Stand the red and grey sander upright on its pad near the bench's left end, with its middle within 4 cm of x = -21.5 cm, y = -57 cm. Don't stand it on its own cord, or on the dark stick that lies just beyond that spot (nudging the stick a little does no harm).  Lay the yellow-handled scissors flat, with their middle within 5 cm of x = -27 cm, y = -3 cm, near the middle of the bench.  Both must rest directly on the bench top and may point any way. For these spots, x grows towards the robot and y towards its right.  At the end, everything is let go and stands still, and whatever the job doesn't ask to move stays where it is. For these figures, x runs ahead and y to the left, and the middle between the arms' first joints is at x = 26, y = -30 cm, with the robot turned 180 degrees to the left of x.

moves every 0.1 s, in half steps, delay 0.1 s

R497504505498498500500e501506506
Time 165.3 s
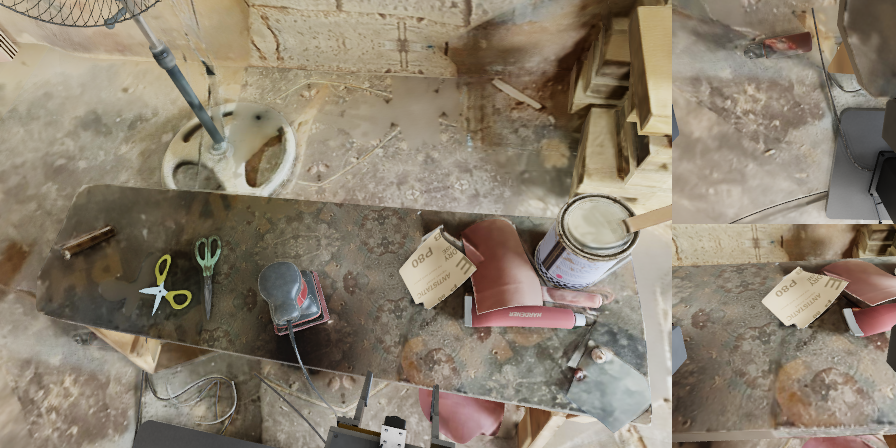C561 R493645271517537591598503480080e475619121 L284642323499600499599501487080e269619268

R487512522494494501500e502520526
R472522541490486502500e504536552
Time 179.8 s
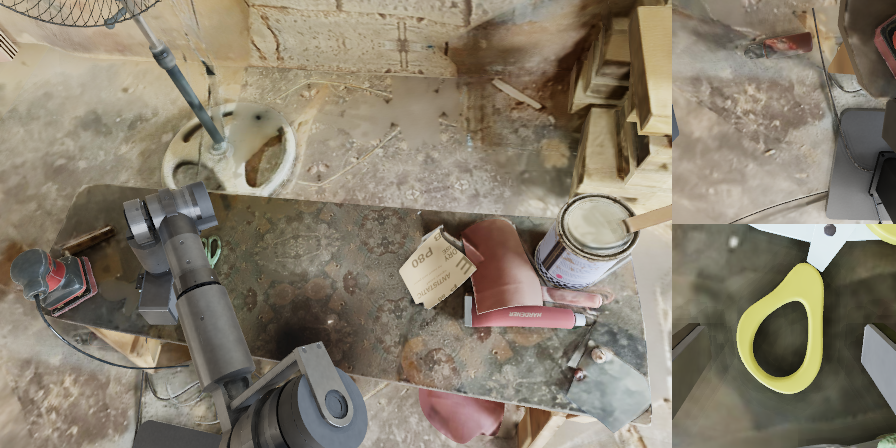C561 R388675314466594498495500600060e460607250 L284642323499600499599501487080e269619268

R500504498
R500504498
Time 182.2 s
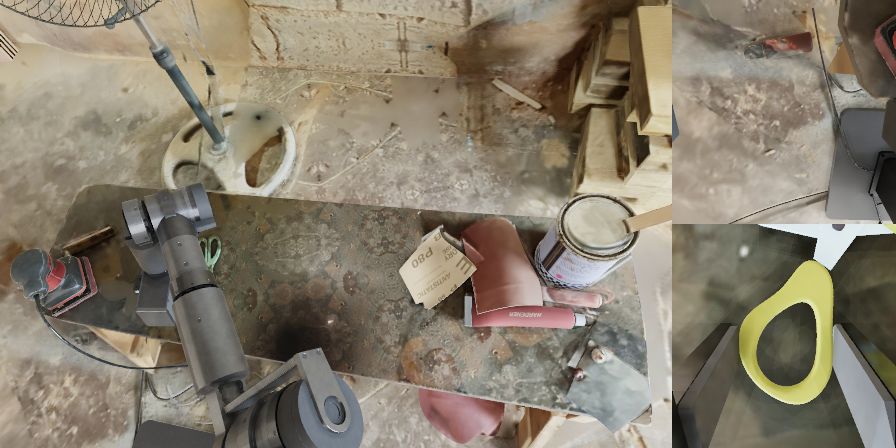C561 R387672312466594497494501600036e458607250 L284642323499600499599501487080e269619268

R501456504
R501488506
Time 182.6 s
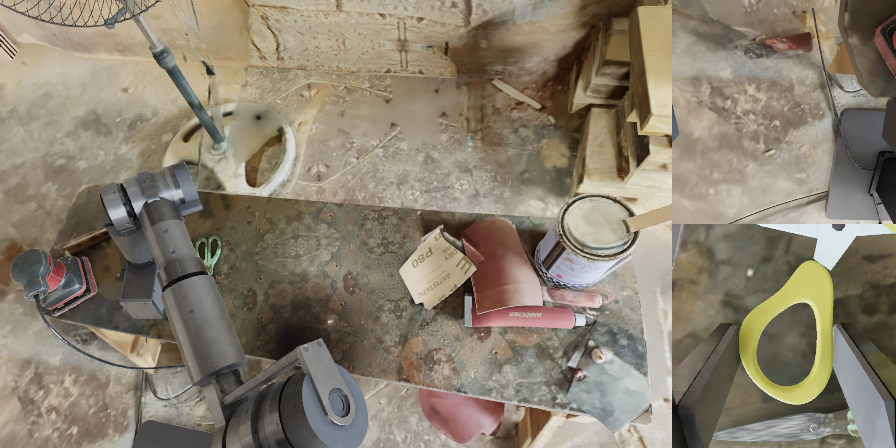C561 R387664313466594498494500600036e459605252 L284642323499600499599501487080e269619268

hold
R512502500500506500490e511508494
R547510500497520505490e539528479
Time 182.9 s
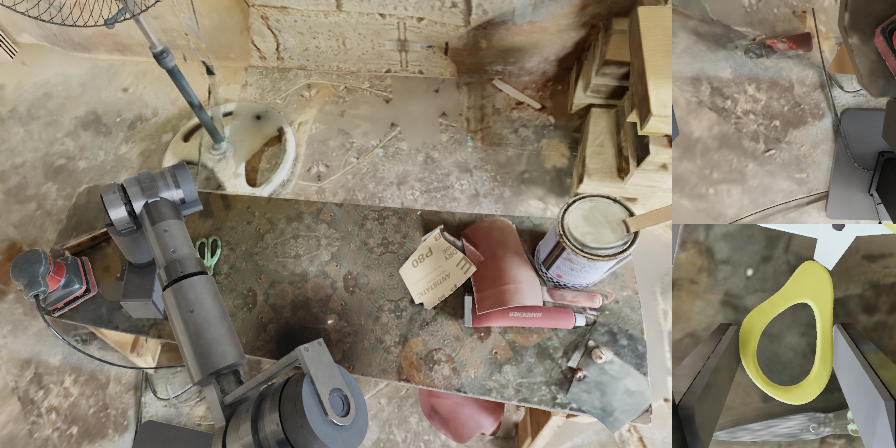C561 R388665313466594498496500600036e461607251 L284642323499600499599501487080e269619268

R597520500495538507490e576550455
R651532495495554507490e606568428
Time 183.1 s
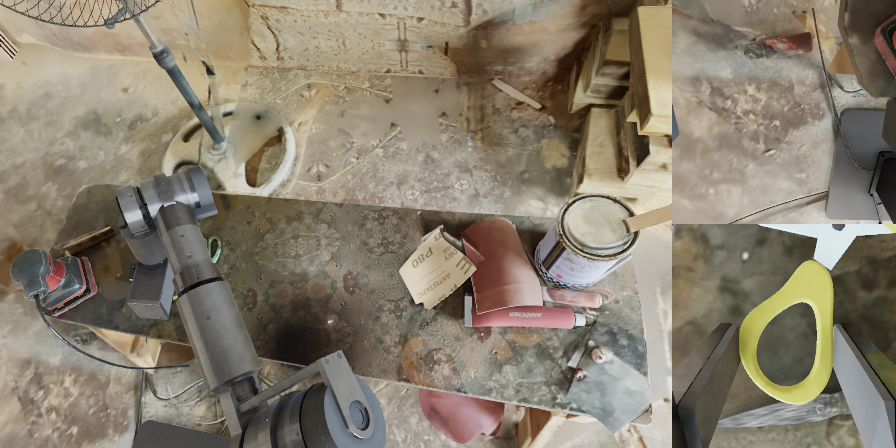C561 R396666314463593502509502600036e468611247 L284642323499600499599501487080e269619268

R692536485495562505490e624572405
R720538470496566501490e631564385
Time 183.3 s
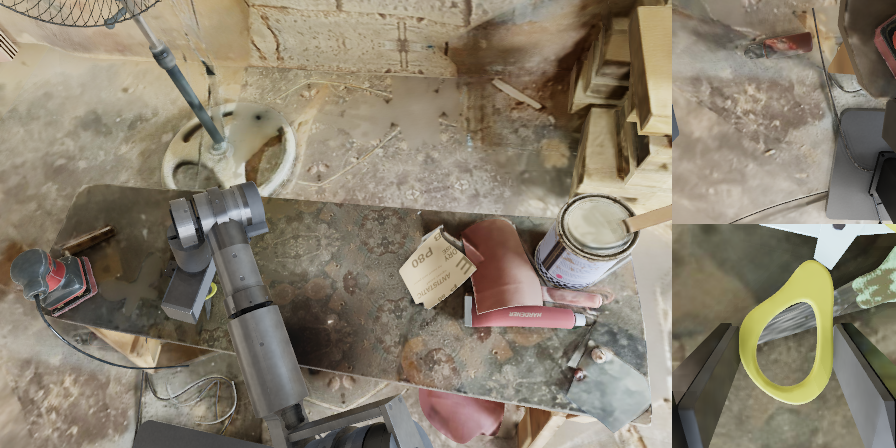C561 R415669313462592509532504595036e480618238 L284642323499600499599501487080e269619268

R726530457499564494490e626548378
R712520447500556490490e612530382
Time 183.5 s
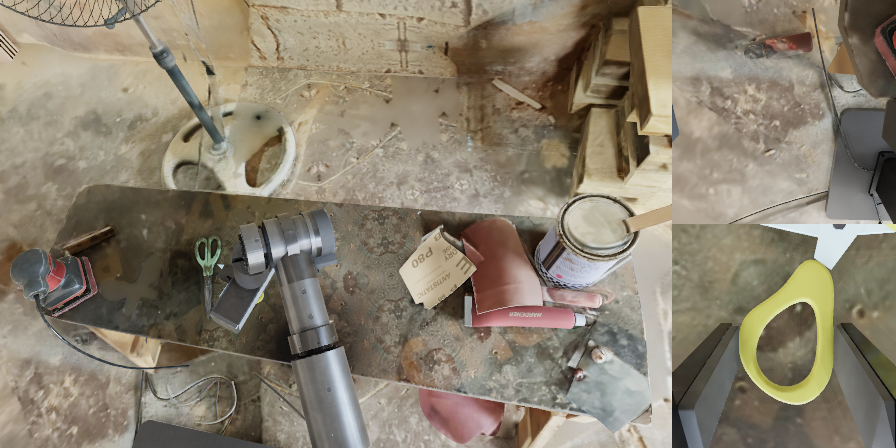C561 R438671309466593517554504584036e492623226 L284642323499600499599501487080e269619268

R670510448502544489490e587516401
R606506464501526494490e552506437
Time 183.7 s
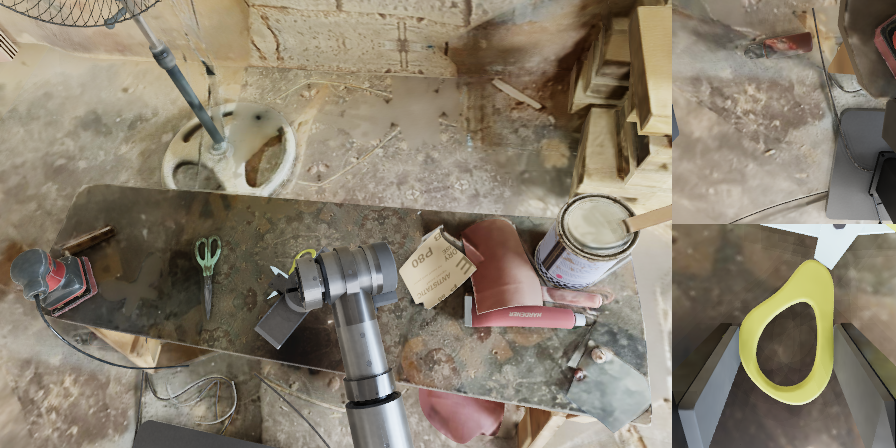C561 R457672304474594523568501574036e501625216 L284642323499600499599501487080e269619268

R544504483500508498490e522502474
R509502494
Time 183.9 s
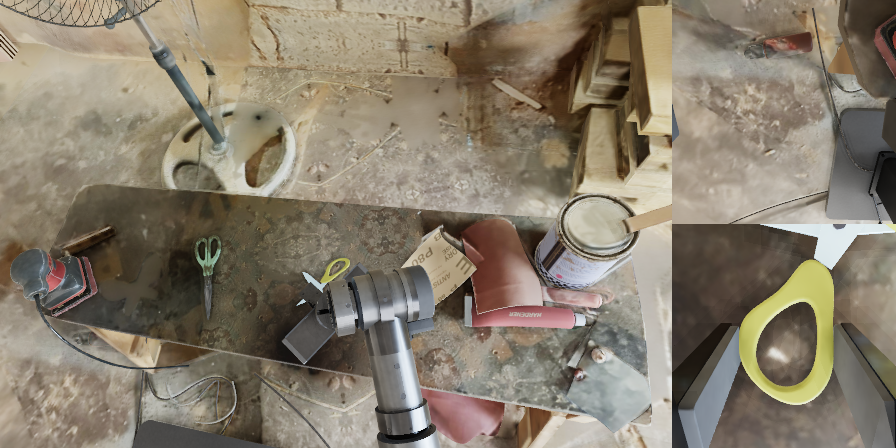C561 R462673301476594524571500571036e505626212 L284642323499600499599501487080e269619268

hold
hold
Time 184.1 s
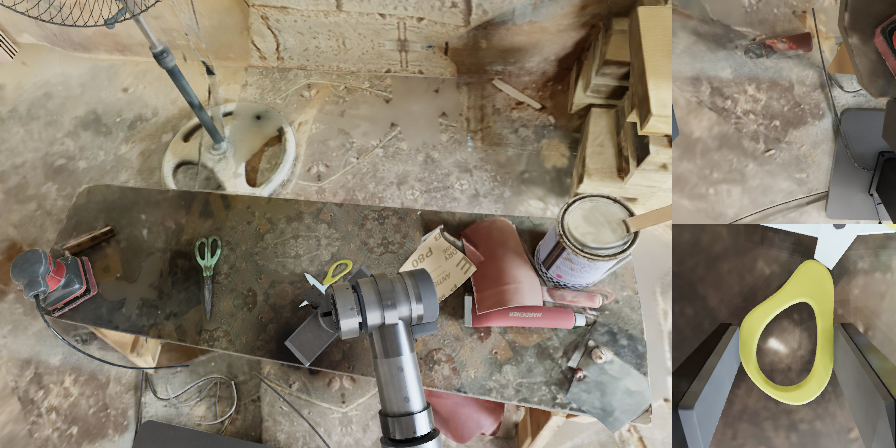C561 R462673301476594524571500571036e505626212 L284642323499600499599501487080e269619268

hold
R500512500
R500524500
R500518498
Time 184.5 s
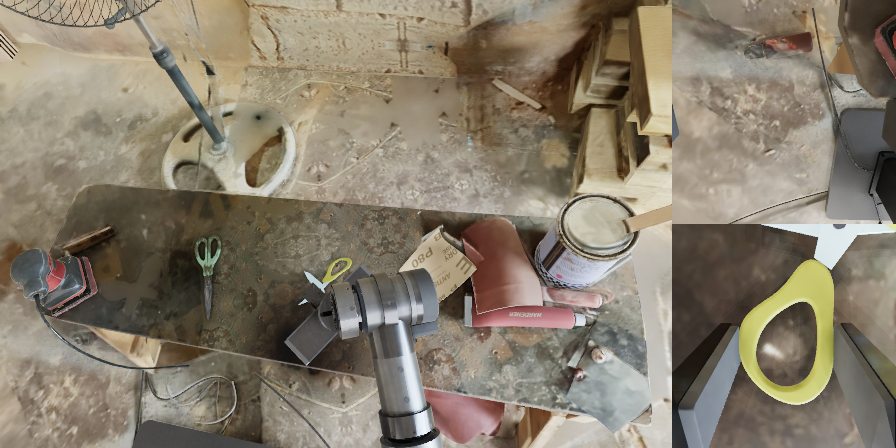C561 R462674302475594525571500571036e505626211 L284642323499600499599501487080e269619268

R500510498
R498506500
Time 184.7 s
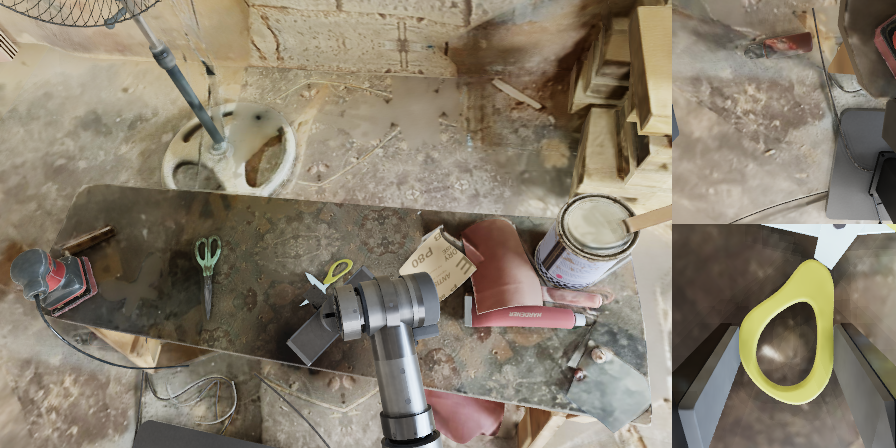C561 R462675302475594525571500571036e505626211 L284642323499600499599501487080e269619268

R498504500500500500525
R500502500500500500525
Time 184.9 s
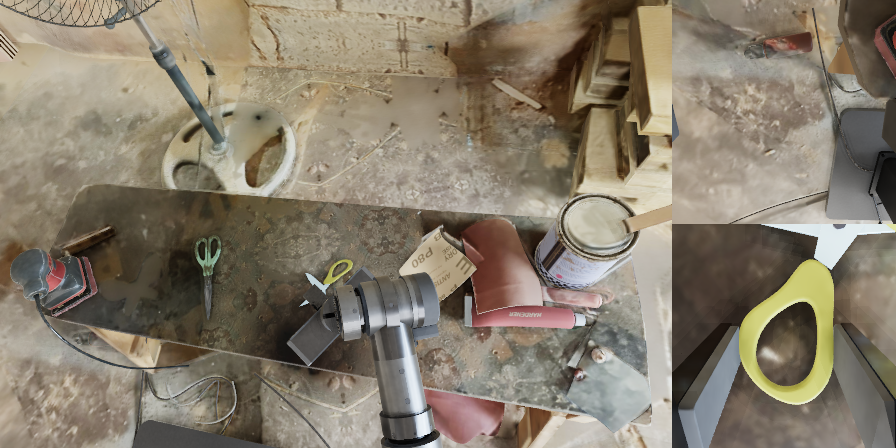C561 R462675302475594525571500571041e505626211 L284642323499600499599501487080e269619268

R500502498500500500519
hold
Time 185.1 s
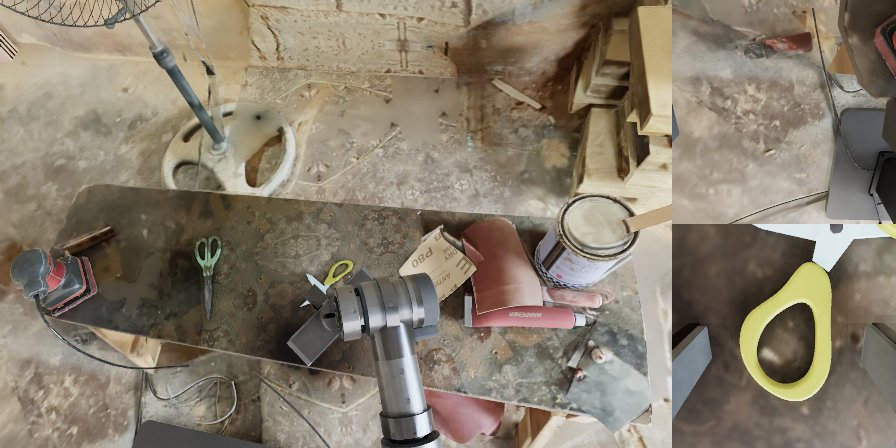C561 R462676302475594525571500571060e505626211 L284642323499600499599501487080e269619268

hold
hold
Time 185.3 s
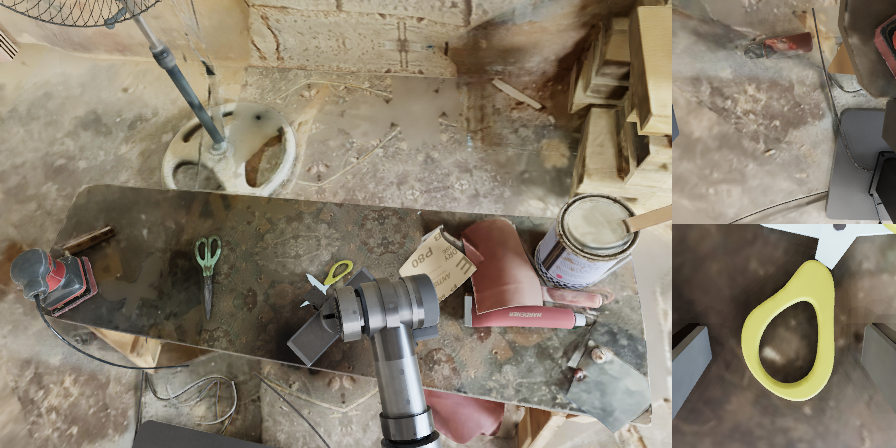C561 R462676302475594525571500571060e505626210 L284642323499600499599501487080e269619268

R500482500
R500466500
R508444497
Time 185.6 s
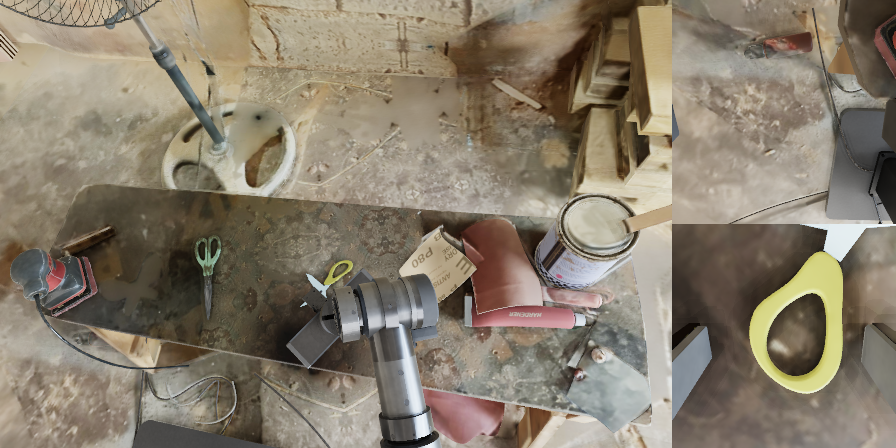C561 R462674301475594523570501571060e505626211 L284642323499600499599501487080e269619268

R513426492
R518426489
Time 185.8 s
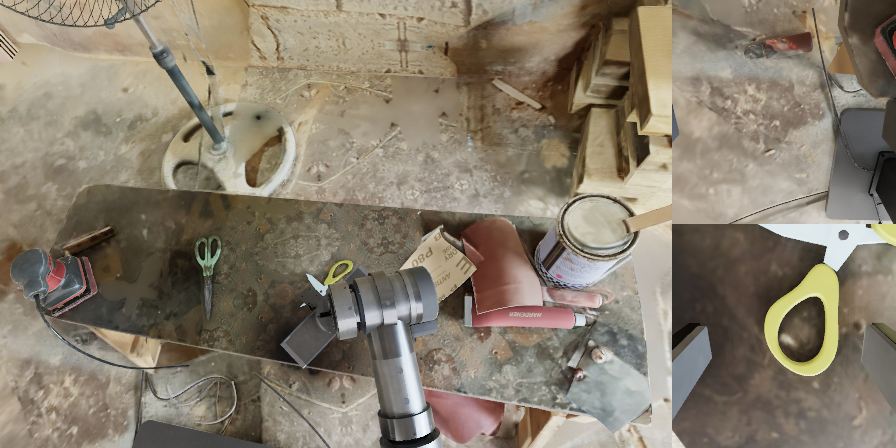C561 R462666299475594523570501571060e506625213 L284642323499600499599501487080e269619268

R520430489
R517450491
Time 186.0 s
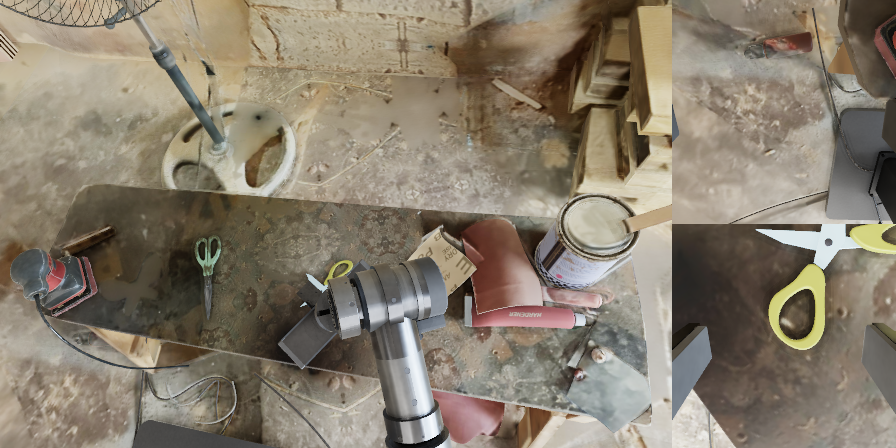C561 R464659298475594523570501571060e508623214 L284642323499600499599501487080e269619268

R513466494
R508482497
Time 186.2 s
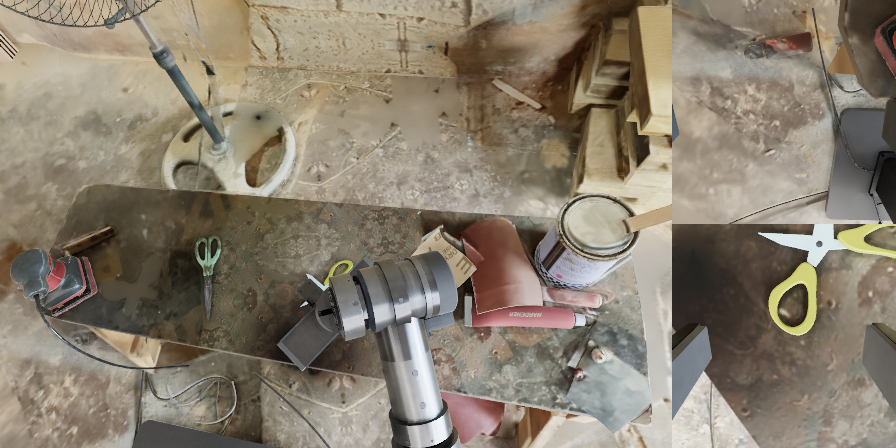C561 R466655297475594523570501571060e510622214 L284642323499600499599501487080e269619268

R502494502
hold
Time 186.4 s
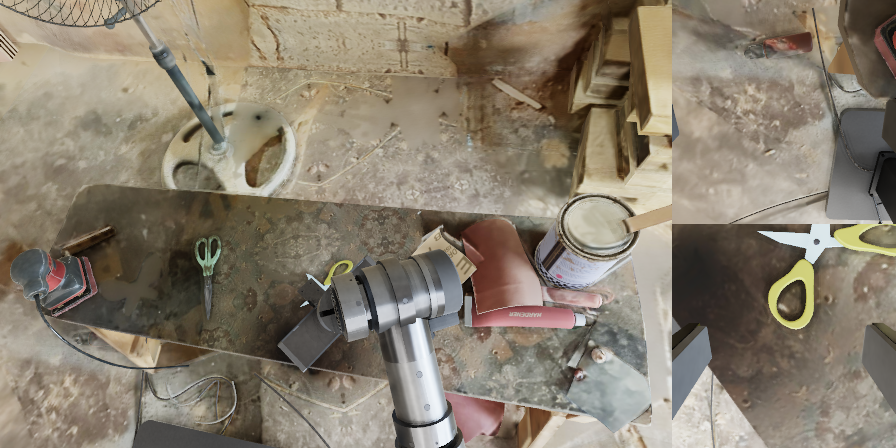C561 R466655297475594524570500571060e510622214 L284642323499600499599501487080e269619268

hold
hold
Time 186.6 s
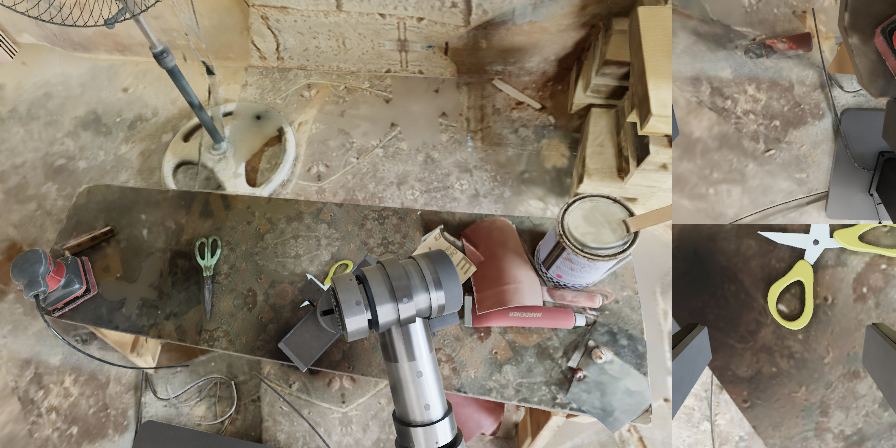C561 R466655297475594524570500571060e510622215 L284642323499600499599501487080e269619268

hold
hold
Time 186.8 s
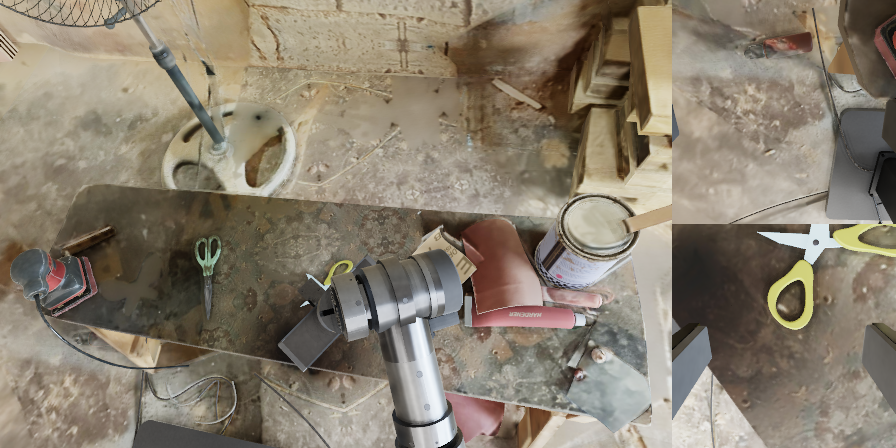C561 R466654297475594524570500571060e510622215 L284642323499600499599501487080e269619268

hold
hold
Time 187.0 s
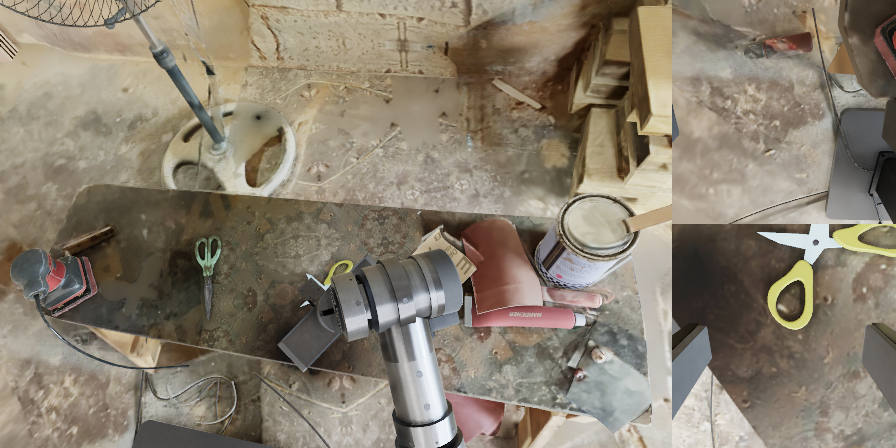C561 R466654297475594524570500571060e510622215 L284642323499600499599501487080e269619268

hold
hold
